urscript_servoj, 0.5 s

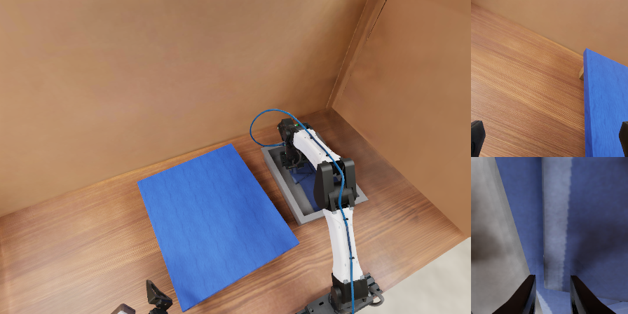R joints -10 140 123 -68 13 10, 474 -378 47, 1 -23 -97, -37 -91 21, 24. L joints 2 0 6 -20 -7 -23, 226 278 172, 96 17 -23, 25 -90 36, 94. Camera 30 85 905, 55 -25 -80, -41 -91 0
servoj([-0.1811, 2.4511, 2.1395, -1.1912, 0.2351, 0.1779]) # right
rq_move(189) # right
servoj([0.0384, 0.0020, 0.1107, -0.3447, -0.1306, -0.3985]) # left
rq_move(0) # left

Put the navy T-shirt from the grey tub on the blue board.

servoj([-0.1833, 2.4607, 2.1035, -1.1484, 0.2455, 0.1594]) # right
